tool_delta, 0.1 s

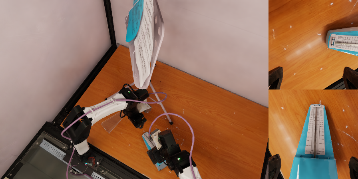R 115 918 152, -22 92 33, 84 0 54, 88. L 6 949 293, 19 95 -23, 58 -30 -76, 78. Camera 1056, 0 89 46, 100 0 0

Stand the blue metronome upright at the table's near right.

R499500528500460502501 L493426474525499494510
